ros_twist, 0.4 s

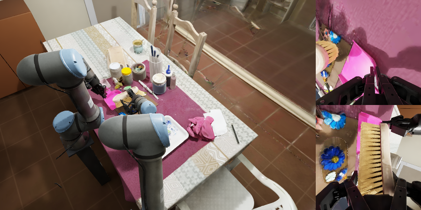R 411 307 131, 9 85 -52, -23 53 82, 67. L 284 480 48, 18 -41 -89, -55 71 -44, 6. Camera 79 -459 1082, 35 50 -79, 82 -58 0

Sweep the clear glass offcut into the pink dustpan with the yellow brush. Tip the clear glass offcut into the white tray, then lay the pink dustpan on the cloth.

right_twist: {linear: {x: 0.003, y: -0.005, z: -0.038}, angular: {x: -0.03, y: -0.06, z: -0.13}}
right_gripper: {position: 0.028}
left_twist: {linear: {x: 0.000, y: 0.000, z: 0.000}, angular: {x: 0.00, y: 0.00, z: 0.00}}
left_gripper: {position: 0.000}
